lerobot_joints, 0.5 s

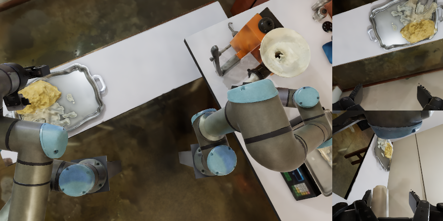R joints 10 -86 125 -65 -64 -60, 278 -395 354, 30 87 -39, 39 26 88, 65. L joints 73 -126 113 -103 -82 -15, 373 343 610, 45 1 -89, -2 100 0, 87. Camera 62 -4 1407, 16 -8 -98, -13 -99 6
{"right_j1.pos": 9.7, "right_j2.pos": -86.2, "right_j3.pos": 125.0, "right_j4.pos": -65.4, "right_j5.pos": -63.5, "right_j6.pos": -60.1, "right_grip.pos": 74, "left_j1.pos": 73.0, "left_j2.pos": -126.1, "left_j3.pos": 112.7, "left_j4.pos": -103.0, "left_j5.pos": -82.5, "left_j6.pos": -15.5, "left_grip.pos": 99}

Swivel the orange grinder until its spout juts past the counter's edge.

{"right_j1.pos": 11.4, "right_j2.pos": -91.7, "right_j3.pos": 130.2, "right_j4.pos": -66.9, "right_j5.pos": -56.7, "right_j6.pos": -56.2, "right_grip.pos": 74, "left_j1.pos": 73.0, "left_j2.pos": -126.1, "left_j3.pos": 112.7, "left_j4.pos": -103.0, "left_j5.pos": -82.5, "left_j6.pos": -15.5, "left_grip.pos": 100}
